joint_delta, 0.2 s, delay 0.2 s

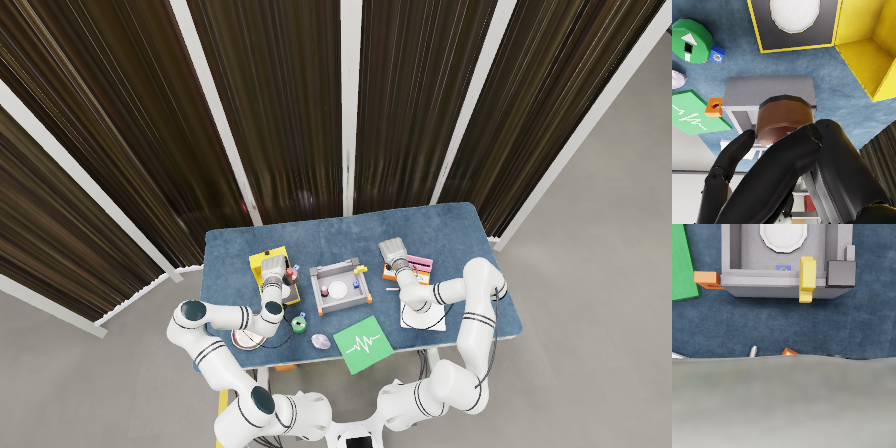R joints 69 -68 16 -110 4 63 -65, 473 -178 149, -2 29 -96, 99 16 2, 21, tips -17 98 107, -35 117 133, -30 86 77, -42 85 60, -61 80 54. L joints -62 -69 -28 -115 -12 70 56, 456 174 168, 6 -51 -86, 99 11 0, 55, tips 13 87 122, 34 132 144, 31 83 84, 45 84 68, 61 80 58. Camera -95 34 1296, 55 -3 -83, -10 -99 -3

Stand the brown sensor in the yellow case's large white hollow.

R500500500500500500500507t500500499 L524421525556531569461485t500499501i500500500l500500500
